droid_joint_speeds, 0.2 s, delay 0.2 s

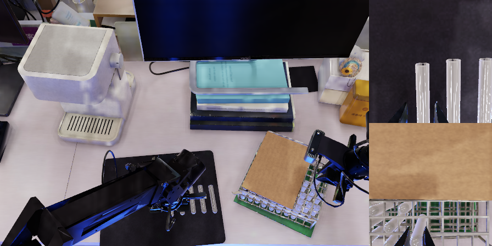R joints -9 99 77 -59 -26 -71, 353 -279 105, 16 41 -90, 91 -42 -3, 10. L joints -40 111 76 -44 -13 -44, 317 73 23, 23 4 -97, 8 -100 -3, 22. Camera 3 -1 866, 54 4 -84, 2 -100 -4

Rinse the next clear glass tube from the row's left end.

[0.01, 0.00, -0.09, 0.10, 0.00, 0.01, 0.95, 0.00, 0.02, -0.01, 0.03, 0.00, 0.00, 0.76]
